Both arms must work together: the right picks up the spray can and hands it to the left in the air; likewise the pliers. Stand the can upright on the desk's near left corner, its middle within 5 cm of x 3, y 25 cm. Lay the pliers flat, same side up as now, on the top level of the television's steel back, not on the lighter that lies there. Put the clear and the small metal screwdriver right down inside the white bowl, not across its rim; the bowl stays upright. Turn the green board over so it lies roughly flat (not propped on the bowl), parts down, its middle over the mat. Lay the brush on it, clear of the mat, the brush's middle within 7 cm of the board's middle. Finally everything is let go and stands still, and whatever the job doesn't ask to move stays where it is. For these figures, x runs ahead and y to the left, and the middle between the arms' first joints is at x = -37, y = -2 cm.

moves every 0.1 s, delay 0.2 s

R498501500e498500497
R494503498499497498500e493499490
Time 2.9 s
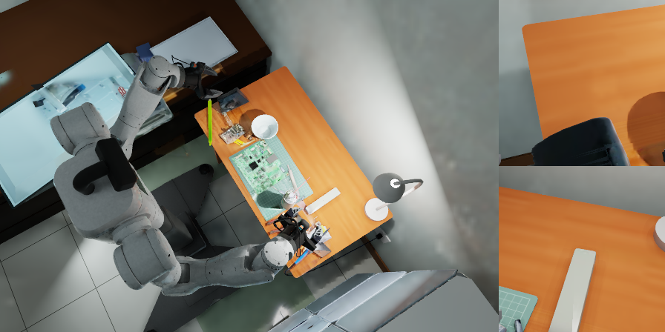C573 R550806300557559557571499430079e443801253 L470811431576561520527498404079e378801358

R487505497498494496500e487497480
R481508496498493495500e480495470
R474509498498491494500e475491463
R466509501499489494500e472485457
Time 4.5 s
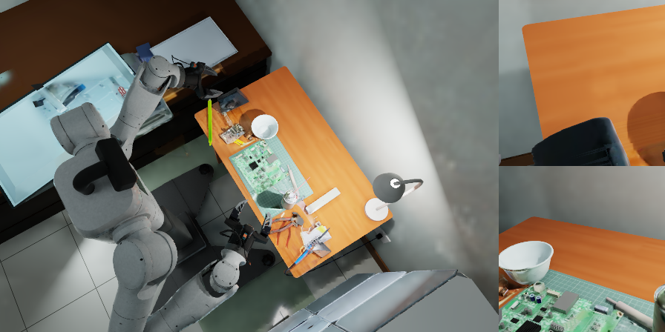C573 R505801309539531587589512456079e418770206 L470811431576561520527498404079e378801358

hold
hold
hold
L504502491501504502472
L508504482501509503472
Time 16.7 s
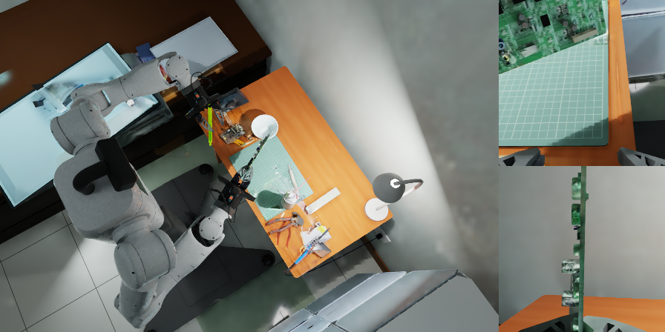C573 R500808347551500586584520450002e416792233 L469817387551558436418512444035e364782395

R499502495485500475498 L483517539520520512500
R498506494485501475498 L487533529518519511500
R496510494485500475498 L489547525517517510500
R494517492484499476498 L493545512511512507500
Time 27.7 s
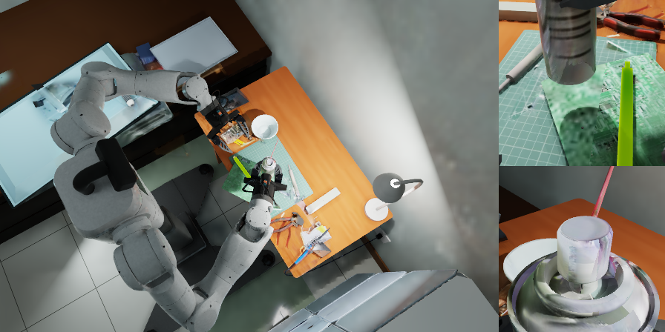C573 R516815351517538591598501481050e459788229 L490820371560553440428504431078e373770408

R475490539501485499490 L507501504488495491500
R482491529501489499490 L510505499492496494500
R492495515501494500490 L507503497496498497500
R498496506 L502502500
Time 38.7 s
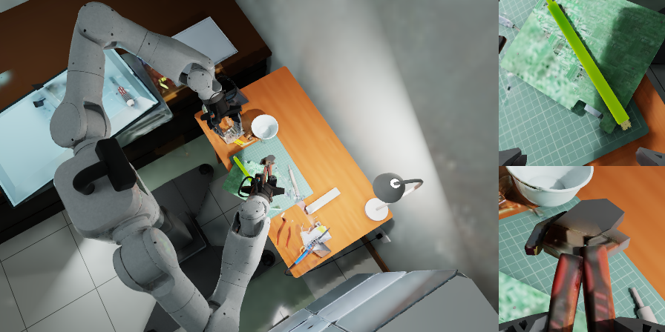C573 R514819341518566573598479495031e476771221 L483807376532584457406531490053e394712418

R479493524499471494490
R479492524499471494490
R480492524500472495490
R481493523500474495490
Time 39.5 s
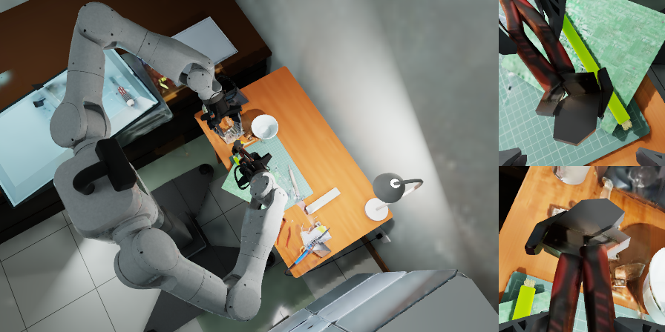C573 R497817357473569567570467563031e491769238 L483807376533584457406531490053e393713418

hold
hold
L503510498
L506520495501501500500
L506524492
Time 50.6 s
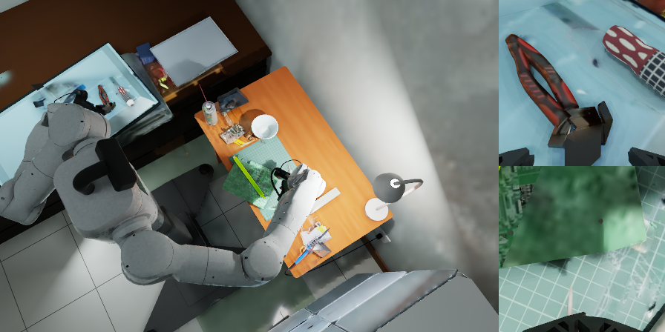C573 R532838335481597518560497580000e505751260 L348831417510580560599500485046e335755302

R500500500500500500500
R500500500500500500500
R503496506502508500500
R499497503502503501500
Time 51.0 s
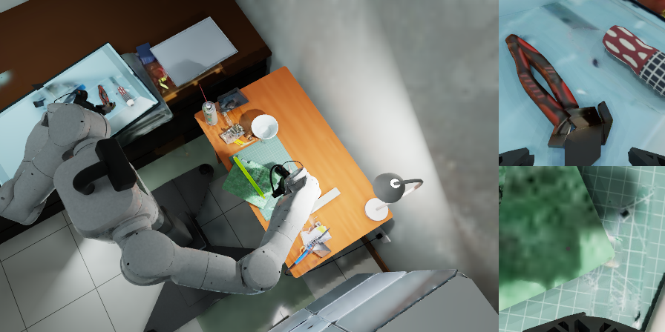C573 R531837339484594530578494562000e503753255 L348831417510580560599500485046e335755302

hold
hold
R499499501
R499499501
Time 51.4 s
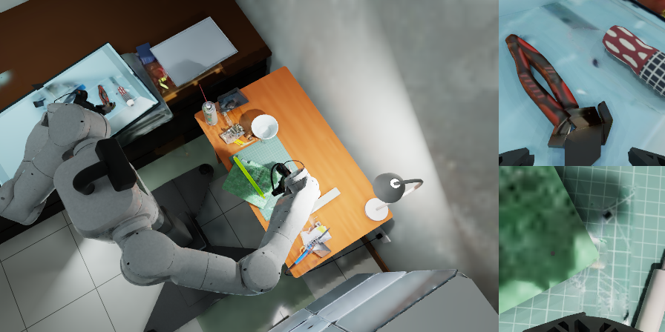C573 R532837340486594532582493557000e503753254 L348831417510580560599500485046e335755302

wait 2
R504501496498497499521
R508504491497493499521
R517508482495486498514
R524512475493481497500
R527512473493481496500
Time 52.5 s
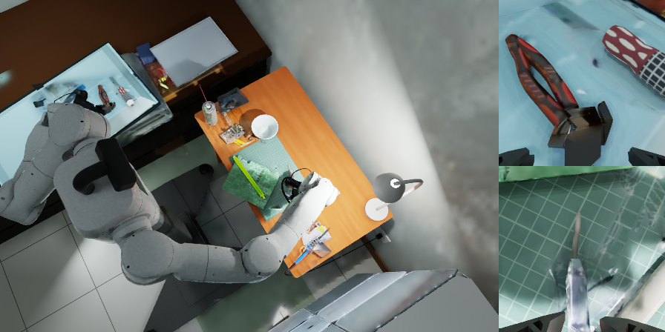C573 R542843327481597515555498583019e504752263 L348831417510580560599500485046e335755302

R503501498
hold
hold
hold
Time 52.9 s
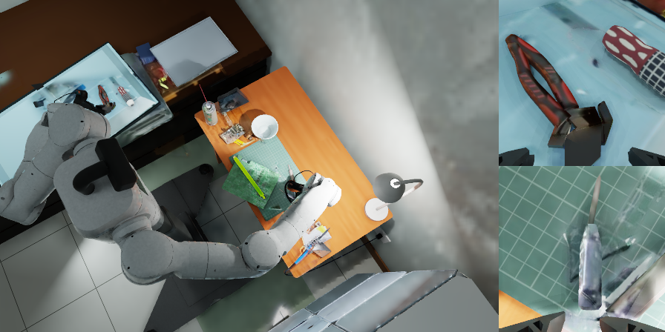C573 R545844324481598511550500587019e504752266 L348831417510580560599500485046e335755302

hold
R495501504
R489502509
R485505511500500499500
R484507510
R488509505
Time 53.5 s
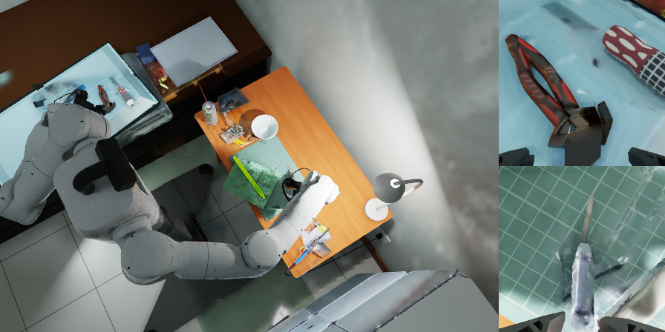C573 R542844327482598511550500587019e504752266 L348831417510580560599500485046e335755302

R494509502
R498510500
R499510500
R499506499
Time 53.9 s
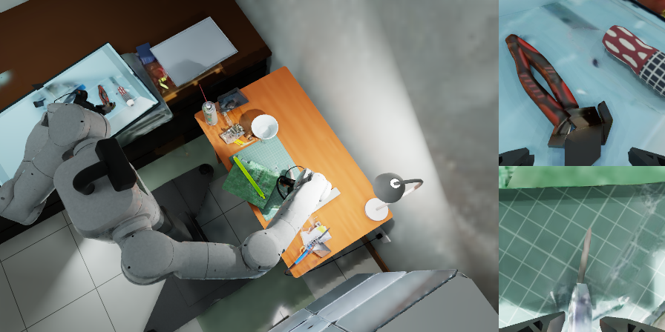C573 R538847329482598511550499587019e504753266 L348831417510580560599500485046e335755302

R499503499
R500501500499500500480
R500501500499500500480
R500500499500500500490
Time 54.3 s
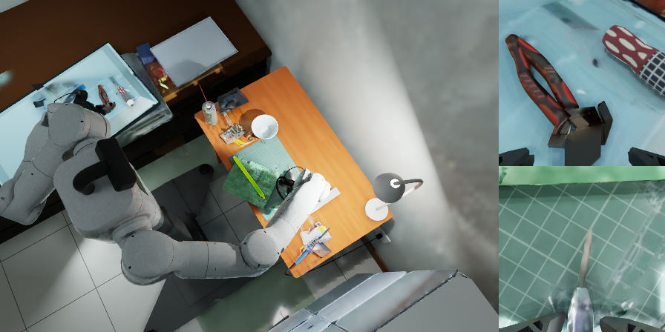C573 R538849329482598511550500587019e503754267 L348831417510580560599500485046e335755302

R500500499500500500491
R500501499500500500491
hold
hold
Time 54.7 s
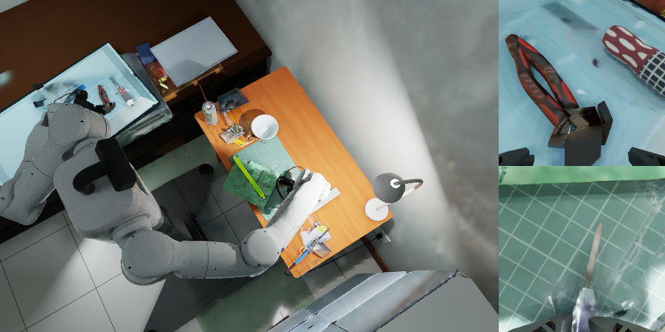C573 R538849329482598511550500587010e503754267 L348831417510580560599500485046e335755302

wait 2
R500487501
R500473501500502500491
R501469507503508500491
R500473510505513501491
R496483514507519503491
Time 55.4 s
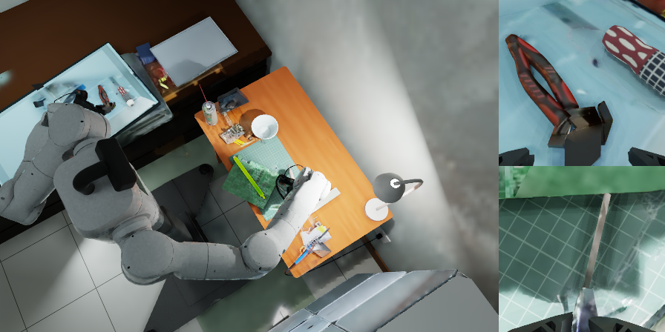C573 R538844330482598511553500585010e504752265 L348831417510580560599500485046e335755302

R496488518509525503491
R494492517509527504491
R493493517509527504491
R493492518509527504491
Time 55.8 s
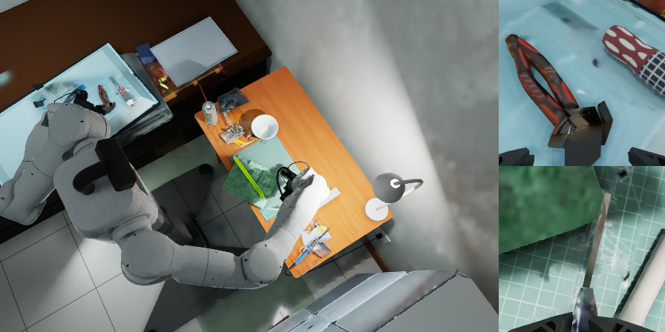C573 R537837336484595526577495564010e504752258 L348831417510580560599500485046e335755302

R491492518509527504491
R491492518510527504491
R491493519510527504491
R486494529508524505491
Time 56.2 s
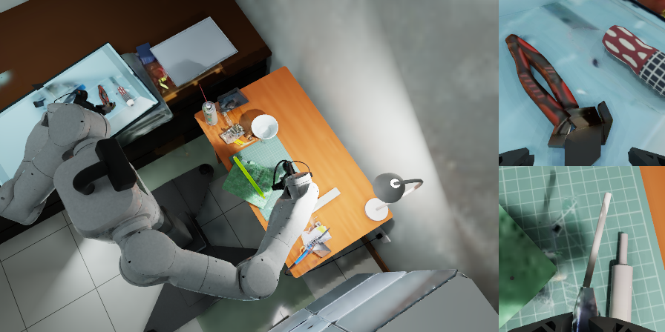C573 R535834344495590543596493527010e501757251 L348831417510580560599500485046e335755302

R480493540508522505491
R475493553507516503491e484536528
R472494557505510503491
R471494561504506503491
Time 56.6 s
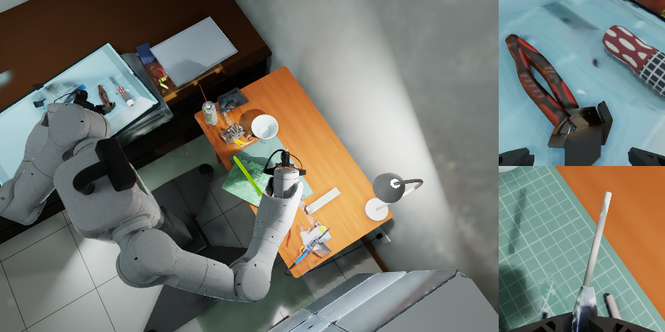C573 R530832357508585552600496491010e496767252 L348831417510580560599500485046e335755302

R474494560503505502491
R476496558502505501491
R476498556502504502491
R483512541502502502491e491499536
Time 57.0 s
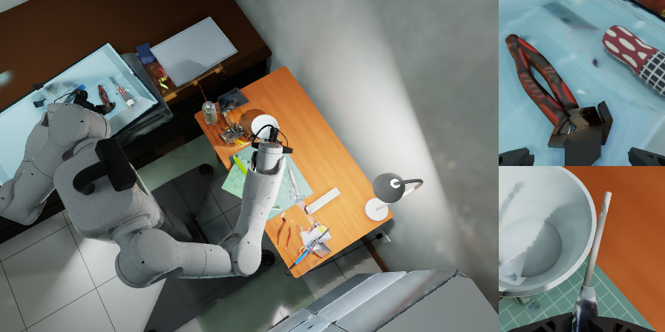C573 R520831380513583555598498481010e490776269 L348831417510580560599500485046e335755302

R492524527e496495525
R502531511
R502528508
R502521505
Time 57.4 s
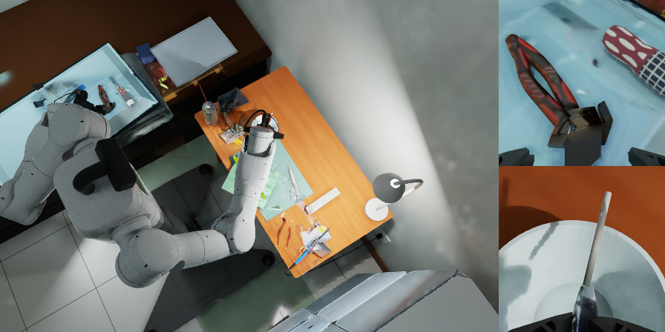C573 R515837395513582557598500478010e486777283 L348831417510580560599500485046e335755302

R501515504
R501506503500500500514
R501501501500501500509
R501497501500500500505
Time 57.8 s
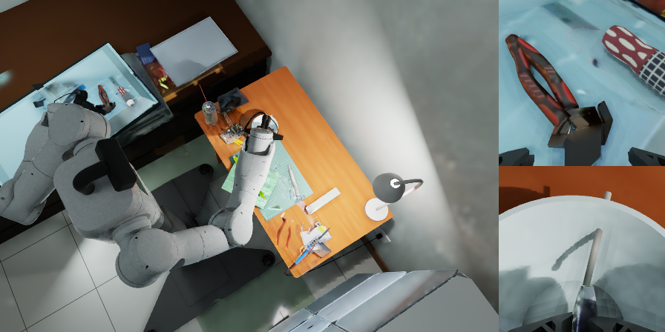C573 R515846397513582556598500478010e484777287 L348831417510580560599500485046e335755302

R500498501
R500498501
R501498501
R499486497
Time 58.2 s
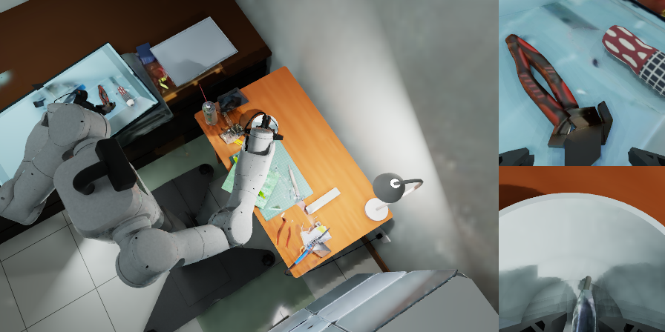C573 R515846397513582556597500478018e484777287 L348831417510580560599500485046e335755302

R498474492
R501463485
R502460479501502500500e514495472
R512472466500504500500e514496465
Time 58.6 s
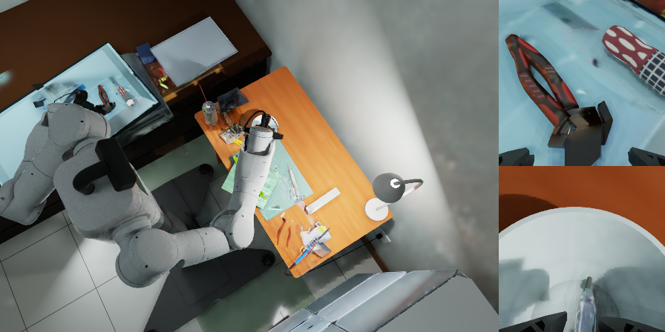C573 R514839394512582555598500478018e486777284 L348831417510580560599500485046e335755302

R521487454498505499500
R527499446497508500500
R526502445498508501500
R528502443497507501500
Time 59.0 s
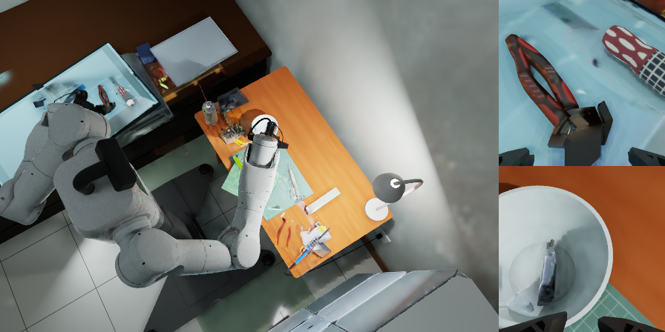C573 R519830382515583554596500473018e490776272 L348831417510580560599500485046e335755302

R528502442497508501500e506486456
R529502442497508500500
R527503443497507500500
R527505444497508501500
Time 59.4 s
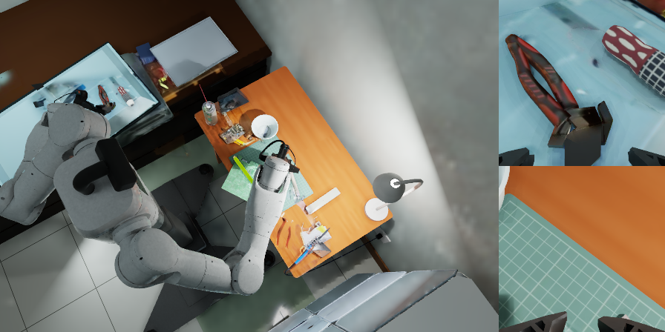C573 R529830360519585550593501462018e492773254 L348831417510580560599500485046e335755302

R527507444498508501500
R526518448498508501500e501480470
R525529450497508501500e501482478
R520530462496505501500
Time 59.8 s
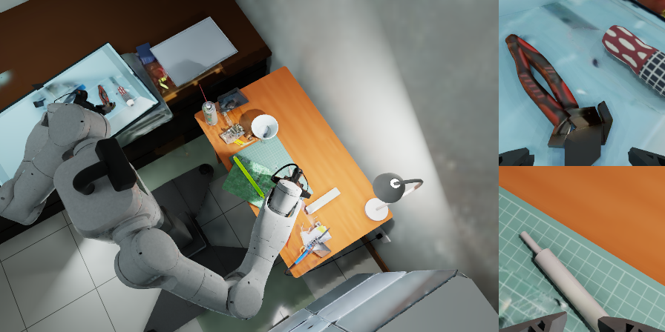C573 R541833336524587544588501452018e492768239 L348831417510580560599500485046e335755302

R514526474498504501500
R506514489
R501506494
hold
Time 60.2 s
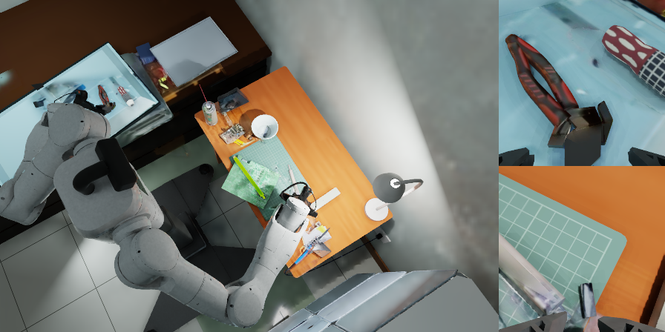C573 R548843323526588540584500445018e492764234 L348831417510580560599500485046e335755302

hold
R502501501499498500500
R503501503
R504501505500498499500
R504501505500497500500
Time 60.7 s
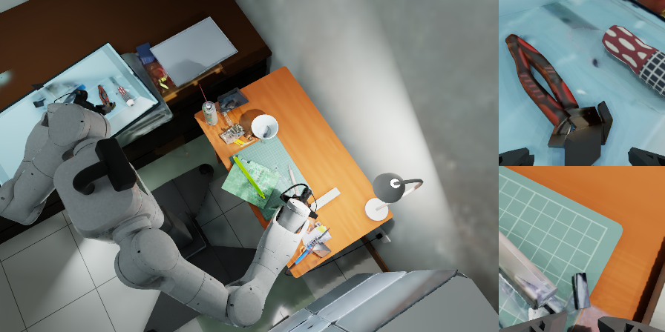C573 R548844322525588540584500446018e492764234 L348831417510580560599500485046e335755302

R504501504500497500500e507493506
R505500505500498500500e507492506
R503500502
R504500503500498499500
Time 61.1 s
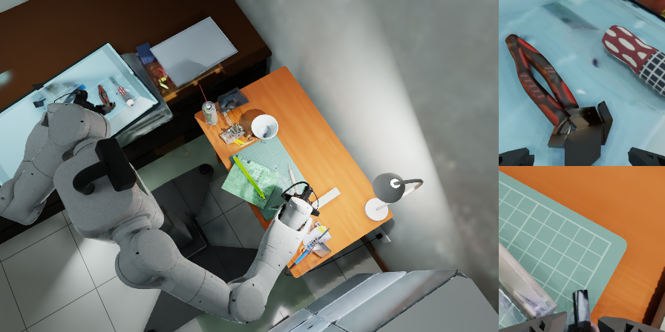C573 R550845324524588541586500449018e493763236 L348831417510580560599500485046e335755302

R503501505500497500500
R504501505500497500500
R503500504
R503501503
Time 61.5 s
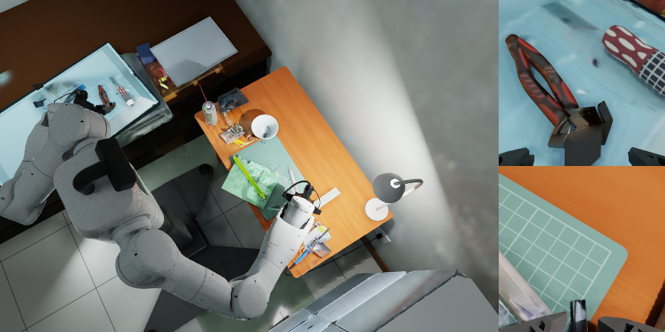C573 R551845326522588541588500452018e495762238 L348831417510580560599500485046e335755302

R503503503500499500500
R503504503e505495506
R502505502e505495505
R502504501
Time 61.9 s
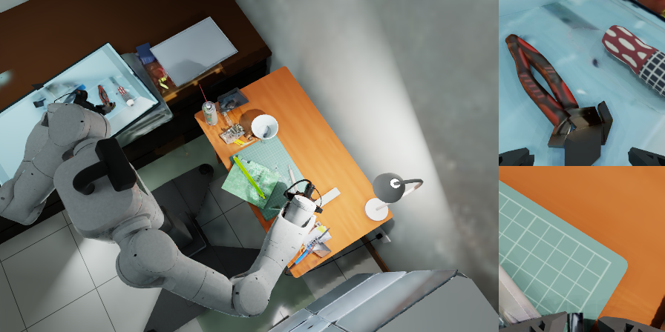C573 R552846327522588541589500454018e496762240 L348831417510580560599500485046e335755302

R501505501500499500500
R501505501
R501505500
R501504501
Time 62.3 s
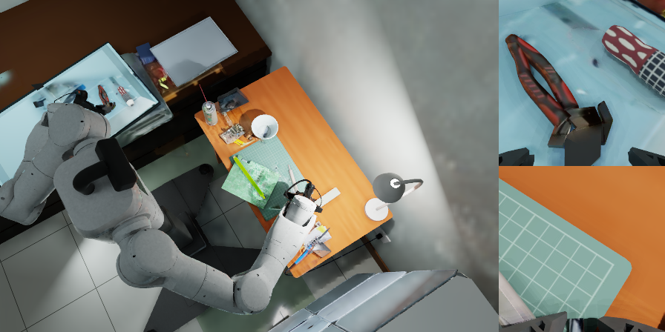C573 R552848327521588542589500454018e497761241 L348831417510580560599500485046e335755302

R500505501
R499505500
R499505500
R499506499
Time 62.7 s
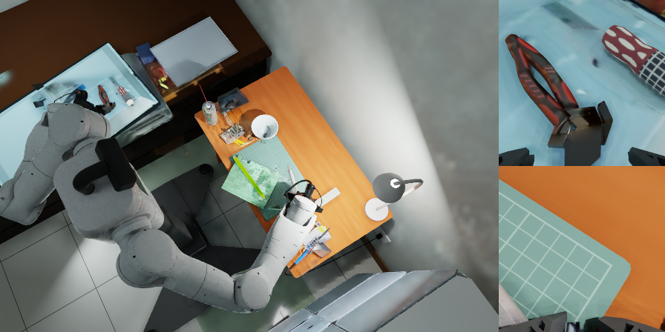C573 R553850328521588542589500455018e497762242 L348831417510580560599500485046e335755302

R500500500
R500500500500500500500
hold
hold
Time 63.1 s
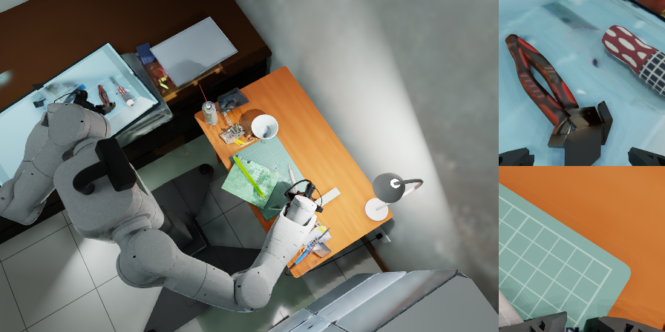C573 R553850328522588542589500455018e497762243 L348831417510580560599500485046e335755302

R500501500500500500482
R500501500500500500482
R500501499500500500494
R500501499500500500494
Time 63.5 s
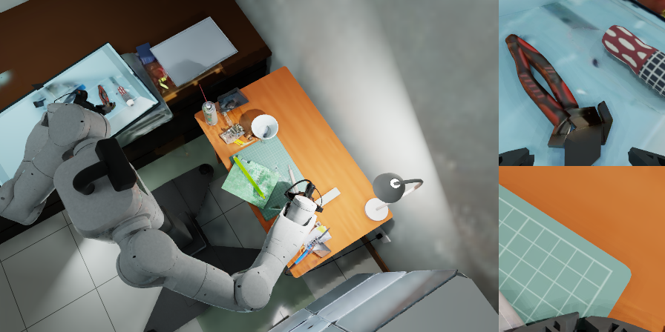C573 R553850328522588543589500455006e497762243 L348831417510580560599500485046e335755302

R500501499500500500494
R500500499
R499500499
R499500499
R500500500
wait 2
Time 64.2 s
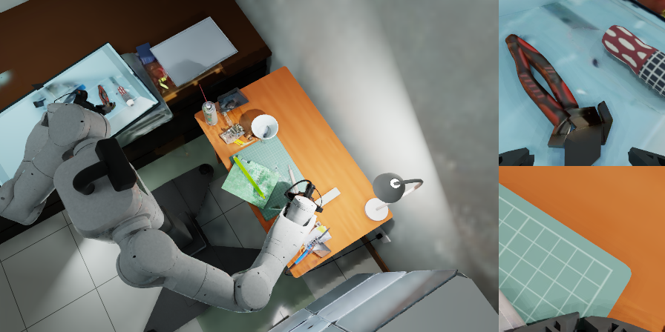C573 R553850328522588543589500455006e497762242 L348831417510580560599500485046e335755302

R499486502
R498472504500499500494
R491462525504493498494
R484461541506489497494
R474469552507487498494
R471476557506487498494
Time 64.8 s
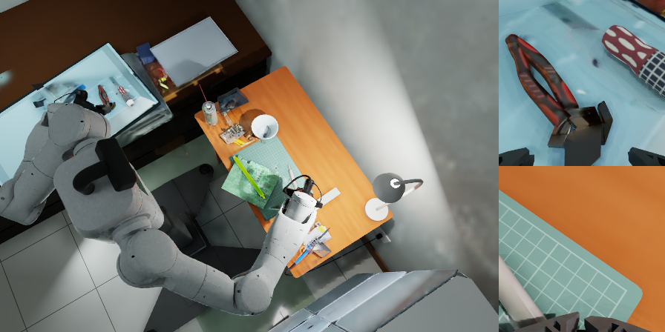C573 R550841333520587545591500460006e498760242 L348831417510580560599500485046e335755302

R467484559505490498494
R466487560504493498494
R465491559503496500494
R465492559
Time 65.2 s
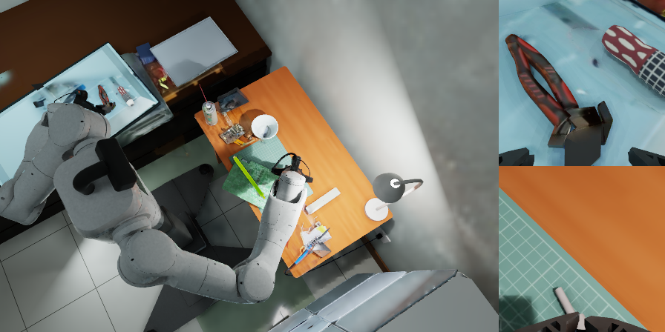C573 R540833352515584553596500472006e499760248 L348831417510580560599500485046e335755302

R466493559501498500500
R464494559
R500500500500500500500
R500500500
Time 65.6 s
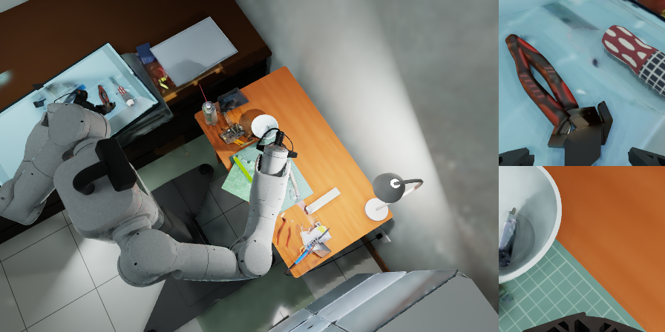C573 R524831377513583554597500476000e498765265 L348831417510580560599500485046e335755302

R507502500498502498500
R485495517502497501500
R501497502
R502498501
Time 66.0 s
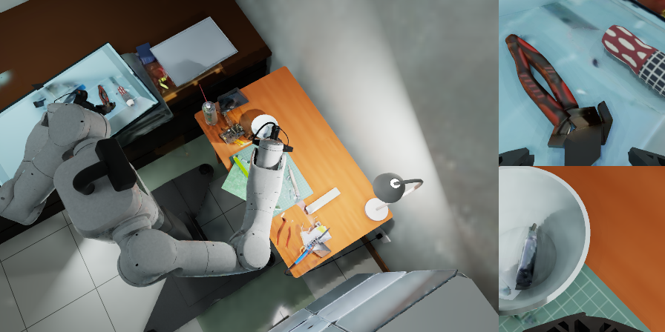C573 R522832379513583554597500477000e497767269 L348831417510580560599500485046e335755302

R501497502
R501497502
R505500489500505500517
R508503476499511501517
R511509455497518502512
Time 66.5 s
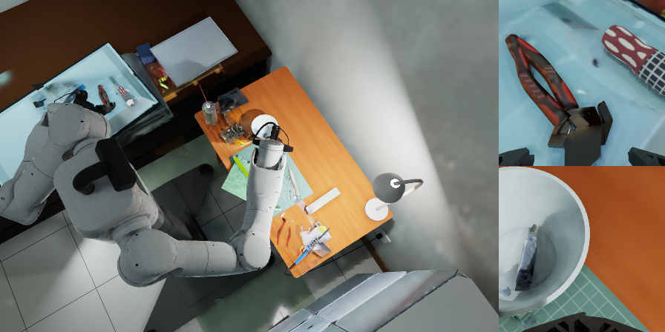C573 R523831379514583554597500475002e497767268 L348831417510580560599500485046e335755302

R513511443496522503500e491511461
R514517439496522504500e492506461
R517519440496522502500
R512523455497516502500
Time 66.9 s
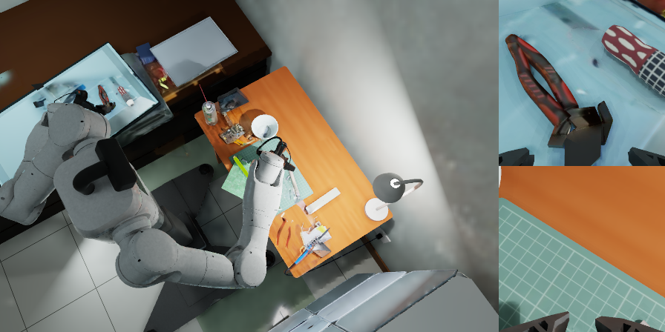C573 R529835361525586545587501450015e494771257 L348831417510580560599500485046e335755302

R507525469498510502500
R504515485499505501500
R501506494e502496497
Re504495499
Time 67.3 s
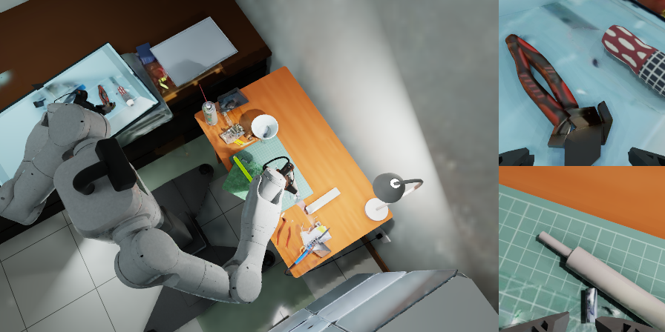C573 R534842345532588536576500434015e491774248 L348831417510580560599500485046e335755302

hold
hold
hold
hold
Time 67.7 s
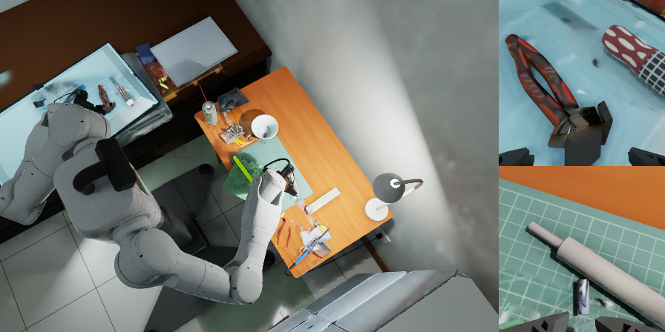C573 R534844344532588535574500433015e491773248 L348831417510580560599500485046e335755302

R501501501
R503502503
R504502505
R502501505
R502501504e507492504
R502502504e508490505
R506501503
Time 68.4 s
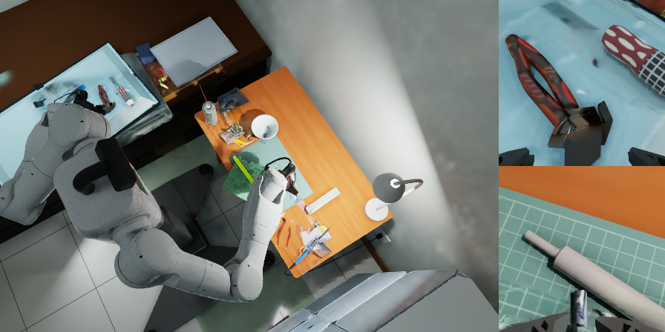C573 R535844345532588535574500433015e492773249 L348831417510580560599500485046e335755302

R504501503
R502502504
R501504504
R502505504
